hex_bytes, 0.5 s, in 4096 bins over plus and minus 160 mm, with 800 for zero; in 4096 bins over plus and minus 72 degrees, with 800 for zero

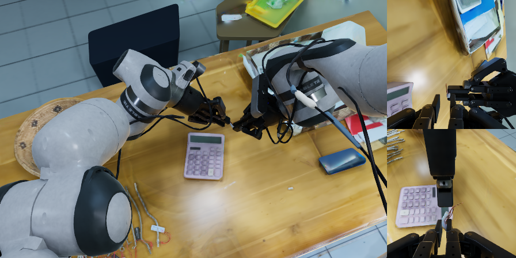R 131 922 548, -64 77 9, 13 0 99, 11. L 88 904 555, 76 64 -9, 64 -77 -8, 19. Camera 1039, 0 86 51, 100 0 0

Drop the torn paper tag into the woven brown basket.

8008007FF8007FF809FF980082589D800800800C74
